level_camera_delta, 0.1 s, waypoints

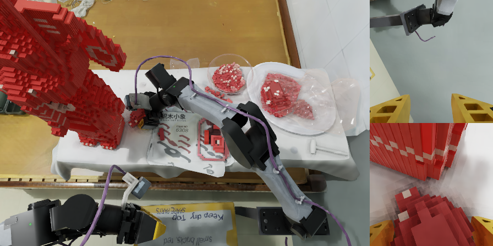R -162 736 282, -74 63 -21, -27 1 96, 66. L -57 550 -56, 93 32 -15, 30 -94 -14, 35. Camera 747, 0 94 33, 100 0 0

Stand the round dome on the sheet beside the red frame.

R500500500500501501459 L501501500499500500501
